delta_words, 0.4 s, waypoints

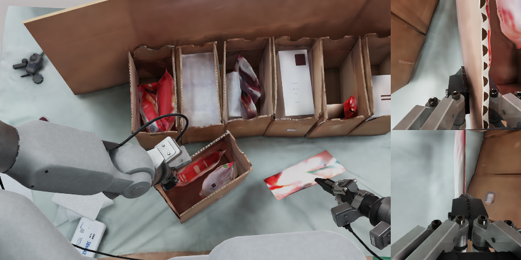R 300 1143 167, -54 69 48, -32 -70 64, 0. L -54 1151 191, 21 97 14, 54 1 -84, 5. Camera 1275, 0 97 25, 100 0 0

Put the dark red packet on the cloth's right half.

R right 6 down 46 near 12 tipaway 9 cw 12 tipleft 5 L close 5
